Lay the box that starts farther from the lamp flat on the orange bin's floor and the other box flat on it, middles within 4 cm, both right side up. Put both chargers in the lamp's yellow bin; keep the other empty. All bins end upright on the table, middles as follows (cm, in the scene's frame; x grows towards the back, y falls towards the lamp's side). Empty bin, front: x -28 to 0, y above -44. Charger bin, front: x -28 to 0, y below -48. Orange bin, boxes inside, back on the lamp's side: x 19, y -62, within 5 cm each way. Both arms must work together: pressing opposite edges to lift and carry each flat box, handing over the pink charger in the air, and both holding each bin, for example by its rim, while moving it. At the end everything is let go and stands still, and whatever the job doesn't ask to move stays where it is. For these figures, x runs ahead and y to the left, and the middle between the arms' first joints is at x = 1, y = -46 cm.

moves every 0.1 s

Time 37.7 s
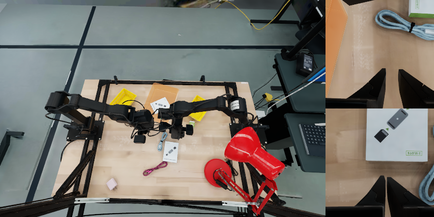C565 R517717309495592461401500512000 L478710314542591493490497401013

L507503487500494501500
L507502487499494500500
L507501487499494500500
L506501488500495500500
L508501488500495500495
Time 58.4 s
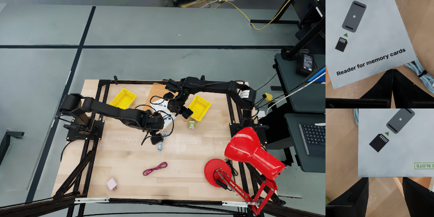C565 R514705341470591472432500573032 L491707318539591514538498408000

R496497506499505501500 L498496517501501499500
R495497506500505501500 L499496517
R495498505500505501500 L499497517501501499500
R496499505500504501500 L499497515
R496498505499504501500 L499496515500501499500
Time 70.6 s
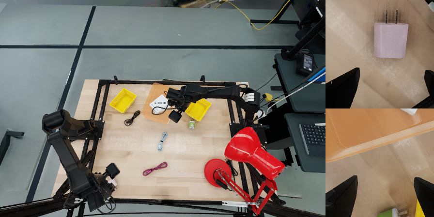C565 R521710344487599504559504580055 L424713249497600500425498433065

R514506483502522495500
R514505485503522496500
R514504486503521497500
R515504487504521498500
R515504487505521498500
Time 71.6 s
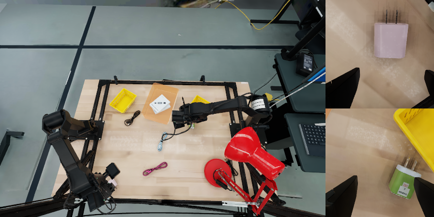C565 R535712333503597526597491522055 L424713249497600500425498433065

R512501493506515502500
R511500495506514503500
R510500495506513503500
R509501496505512503500
R508500497504510503500
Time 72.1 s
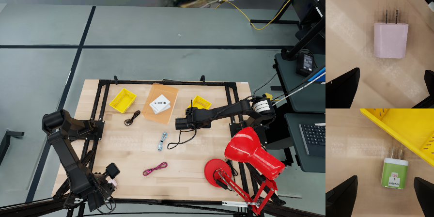C565 R540712331504594535600496499055 L424713249497600500425498433065

R507500497504508502500
R506500498504507502500
R505500498503506502500
R504500499502505502500
hold
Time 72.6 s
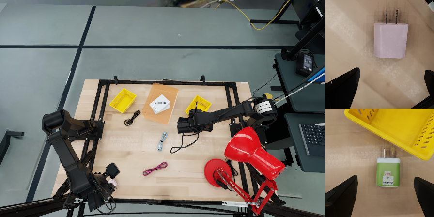C565 R542712330505592540599500488055 L424713249497600500425498433065

hold
hold
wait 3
R501505502 L502505497
R502511506500501500500 L504511495
R502509505 L503509496
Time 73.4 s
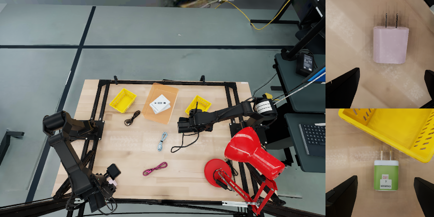C565 R543714331505592540599500487055 L425715248497600500426498433065

R501509504 L503509497500501500500
R501512504500501500500 L503512497
R503515505 L504515497500502500500
R501510504 L502510498
R500509501 L501510499
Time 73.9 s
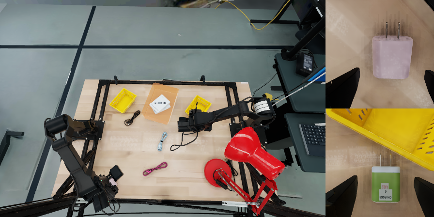C565 R543719333505592539599500486055 L427721247497600500424498435065

R500512500 L501512499
R500515500 L501515500
R500513500 L500512500
R500510500 L500510500
R500507500 L500506500
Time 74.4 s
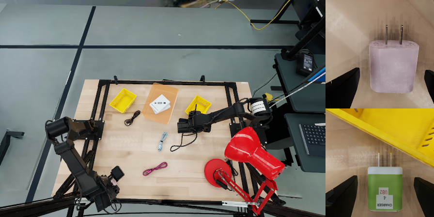C565 R544725333506592539599500486055 L427726247497600500424498435065

R500504500 L500504500
R500502500500501500465 L500502500500500500466
R500501500500501499465 L500501500500500500466
R500501500500500500477 L500501501500500500478
R500501500500500500489 L500501500500500500489
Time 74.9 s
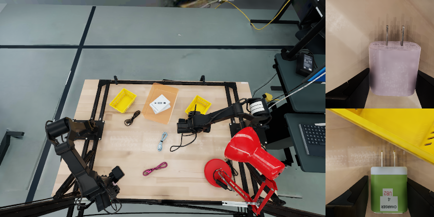C565 R544726333506592540599500486032 L427727247498600500424498435043

R500501500500500500489 L500500500500500500489
R500500500500500500489 L500500500500499500489
R499494500 L500494500
R498489500 L500488500
R496485500 L500485500
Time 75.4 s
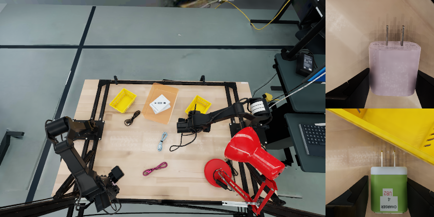C565 R543723333506592540599500486032 L427724247498600500424498434043

R497485500 L500485500
R497486500 L500486500
R497486500 L500486500
R497485500 L500486500
R497485501 L500485500
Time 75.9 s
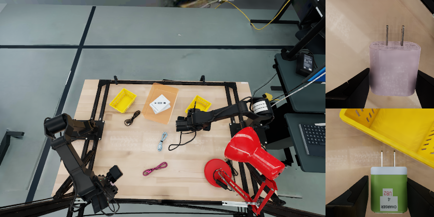C565 R541716333506592540599500486032 L427717247497600500424498434043

R497485501 L500485500
R497486500 L500487499
R498492500 L500493499
R500498500 L500498500
hold
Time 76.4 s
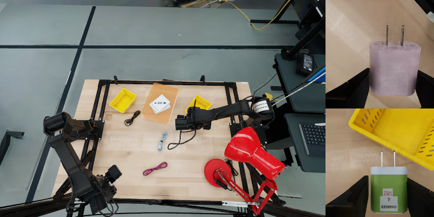C565 R540712333506592540599499486032 L427713247498600500424498434043

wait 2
R501499500
R501498501499498500490
R502498503498495499490
R502497506497493499490
R503495508497491499490
R504494508496489499490
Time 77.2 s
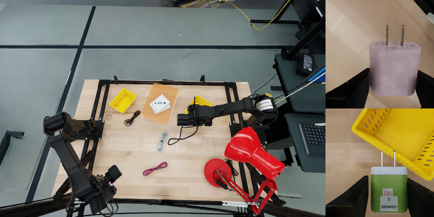C565 R541711336503593536600498497032 L427713247498600500424498434043

R504493509496487499490
R504493510496485500490
R505492511497484500490
R506491511498482500490
R506491511498481501490
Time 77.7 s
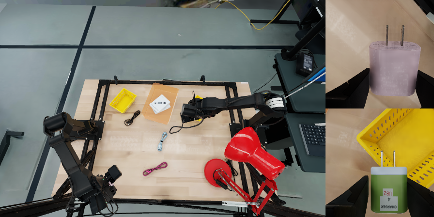C565 R544707341495596529597498524032 L427713247498600500424498435043

R506491511498481501490
R507491512500481502490
R507490511501480502490
R506491511502480502490
R506490510502481502490
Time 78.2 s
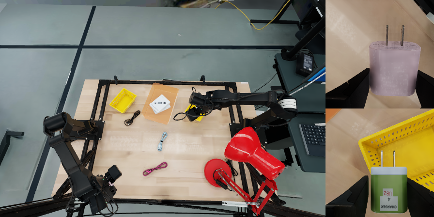C565 R547702346483595524583501556032 L427713247498600500424498435043

R506491510503482503490
R506491509504483503490
R506492508505484503490
R505493507505486502490
R504495506504489502490
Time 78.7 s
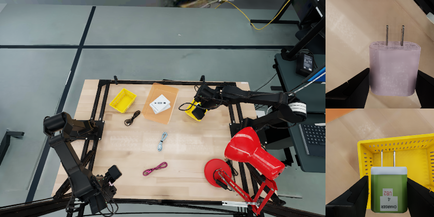C565 R550698349471593524565501576032 L427713247498600500424498435043

R504495505503491501490
R503496503503493501490
R501497502502496501490
hold
hold
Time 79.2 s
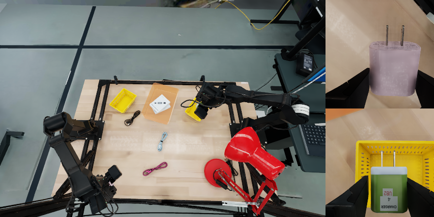C565 R551697351468592524558499581032 L427713247498600500424498434043

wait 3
R500507500
R500514500
R500522500
R499525500
R499526500
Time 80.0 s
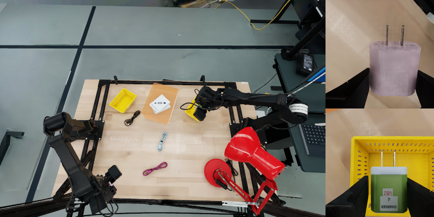C565 R551706351468592524558499581032 L427713247498600500424498434043

R500526500
R500526500
R500526500
R500526500
R500526501
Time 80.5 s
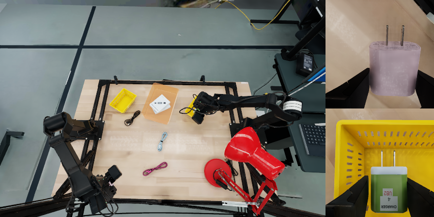C565 R551718351468592524558499581032 L427713247498600500424498434043

R500522500
R500519500
R500512500
R500506500
R500502500500500500514
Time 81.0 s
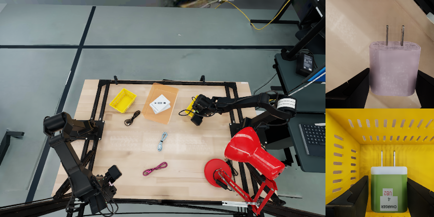C565 R550725351468592524559499581033 L427713247498600500424498434043

R500501500500500500508
R501501500500500500505
hold
hold
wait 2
R500483499
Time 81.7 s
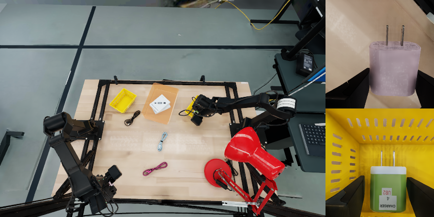C565 R551724351468591524559499581040 L427713247498600500424498434043

R501467499
R500452500500501500510
R501449500500501500510
R501448500500500500522
R502450500500500500517
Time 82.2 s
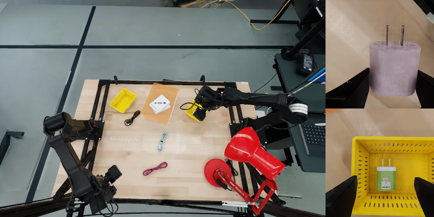C565 R551701350468592524559499581060 L427713247498600500424498434043

R501471500500500500509
R500490501
hold
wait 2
R499500500
R496500500501499502500
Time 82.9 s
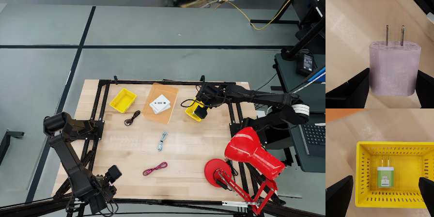C565 R550696351468592524559500581065 L427713247498600500424498434043

R491500499502498505500
R487500499502496508500
R484500498503495510500
R481499497504495511500
R479497495504494513500
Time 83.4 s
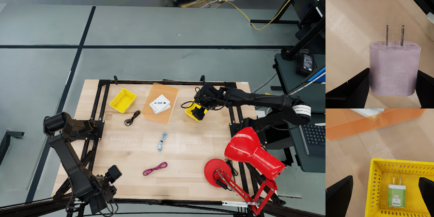C565 R543696349452584525553504585065 L427713247498600500424498434043

R478496494505493515500
R478494493505493516500
R478491491506492517500
R479488489506491518500
R481487487507491518500
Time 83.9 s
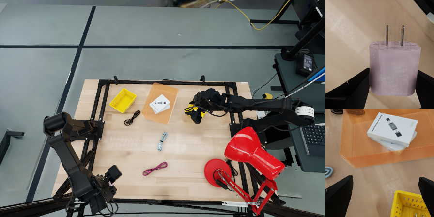C565 R533693345427564524538510592065 L427713247498600500424498434043

R484485486507491519500
R487483485507491519500
R490482483507491518500
R493480482507491518500
R497480482506491518500
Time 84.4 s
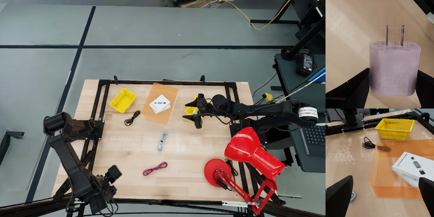C565 R528684337408535516520509597065 L427713247498600500424498434043

R500481483506492517500
R503481483506493515500
R505483484506494514500
R506485486505495513500
R506487488504495511500
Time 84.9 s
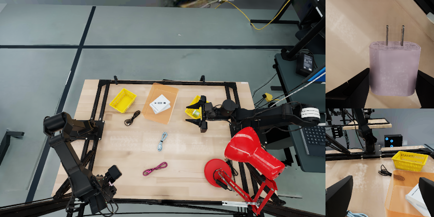C565 R529676329401509507508504600065 L427713247498600500424498434043

R506489490504496508500
R505492492503497506500
R503495495502499504500
R501499498
hold
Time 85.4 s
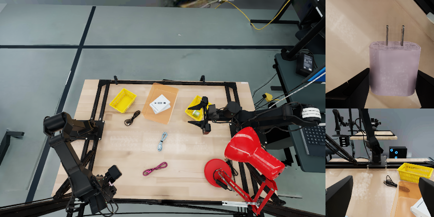C565 R531673326400501504504501600065 L427713247498600500424498434043

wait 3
L501500500
L506501498498499500490
L513503496496497498490
L520504494494496497490
L526505494492495496490
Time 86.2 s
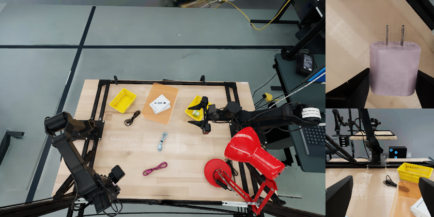C565 R531673326400501504504501600065 L433714245501600494427496431043

L533505494490494495490
L539505494489492494490
L545503496488491492490
L549502499487491491490
L554500503486490489490
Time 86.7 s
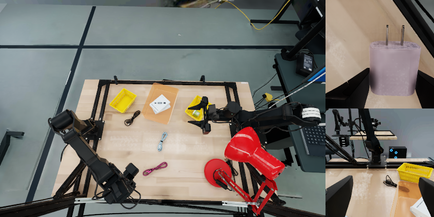C565 R531673326400501504504501600065 L454716244517595475437490423043

L558497507486490487490
L562494513486489486490
L564491519487488484490
L563488526487488483490
L561485533488488482490
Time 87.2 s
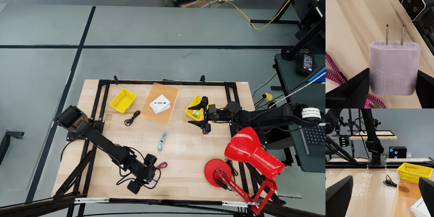C565 R531673326400501504504501600065 L485713253547579461451486414043

L560481540490488481490
L555479545491488480490
L550477550492487480490
L544475555494487480490
L538473558495488480490
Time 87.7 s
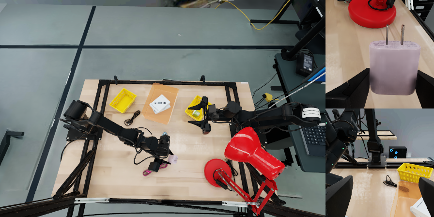C565 R531673326400501504504501600065 L511703277578552466467488406043

L532473559497488480490
L525472559498488480490
L518473558499489481490
L511473555500490483490
L506476551501491485490
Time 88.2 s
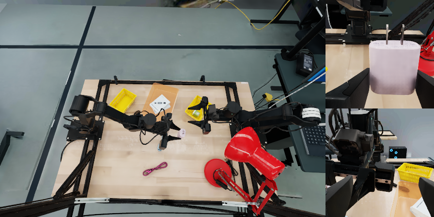C565 R531673326400501504504501600065 L522690306596523482483494402043

L502478545502491486490
L500480540502492487490
L498484534502493489490
L497487527502495492490
L497491519502497495490
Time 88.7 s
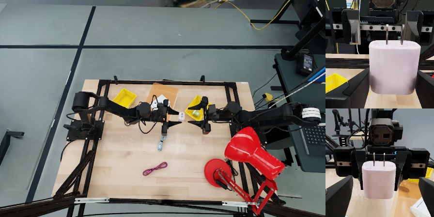C565 R531673326400501504504501600065 L522681324600504494494500400043

L498495511501498497490
L499498504
hold
hold
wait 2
R493500500
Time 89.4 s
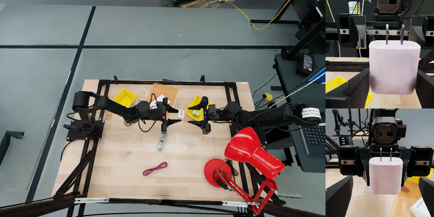C565 R531673326400501504504501600065 L521680325600502495495501400043

R486500501
R484499501
R486499501
R488500501
R490500501
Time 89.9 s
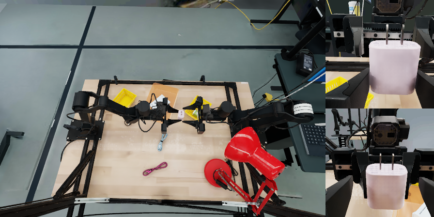C565 R524673326400501504504501600065 L521680325600502495495501400043

R495500500
R496500500
R495499500
R495499501
R495500501
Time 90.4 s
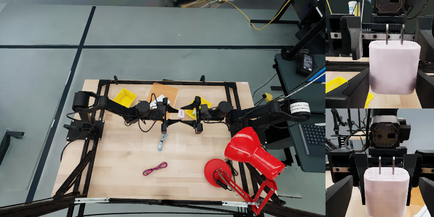C565 R522673327400501504504501600065 L521680325600502495495501400043

R495500500
R495499500
R497500500500499500465
R499500500500500500465
R500500500500500500477
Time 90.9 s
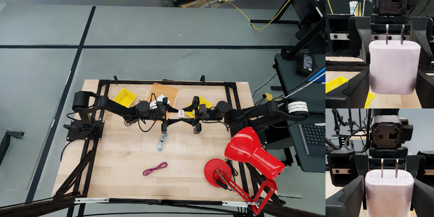C565 R520673326400501503503501600042 L521680326600502495495501400043

R500500500500500500489
R500500500500500500489
R500500501500500500489
hold
hold
hold
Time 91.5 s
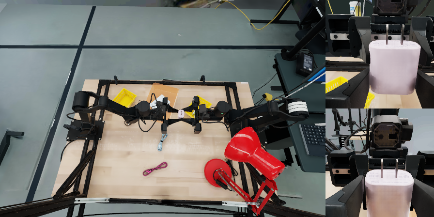C565 R520673326400501503503501600042 L521680326600502495495501400043

hold
hold
L500500500500500500518
L500500499500500500518
L500500500500500500514
hold
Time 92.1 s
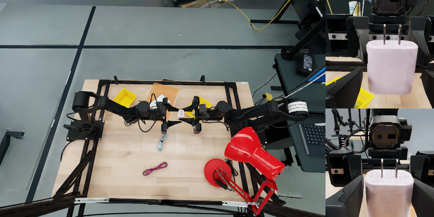C565 R520673327400501503503501600042 L521680325600502495495501400059

hold
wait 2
R501496500
R502491500
R502490500
R501491499
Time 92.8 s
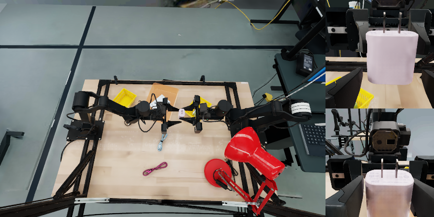C565 R521670327400501503503501600042 L521680325600502495495501400060

R501492500
R502493500
R502494499
R501495499
R501494500
